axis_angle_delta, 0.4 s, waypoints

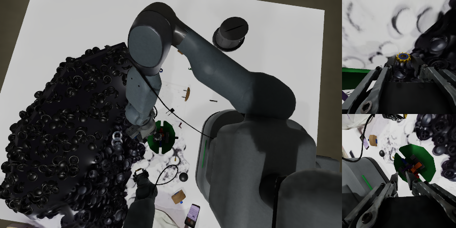R 306 -53 261, -29 32 -90, 73 -54 -42, 23. L 414 184 79, 33 -9 -94, 83 51 24, 40. Camera 246 -89 1187, 2 -12 -99, -99 -16 0

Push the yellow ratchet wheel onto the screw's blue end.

right position: 0.5 -3.1 -1.6; rotation: 0.98 -0.03 0.21 12.0; gripper: 2.3
left position: -9.2 -10.8 7.4; rotation: -0.21 0.38 -0.90 22.0; gripper: 0.0
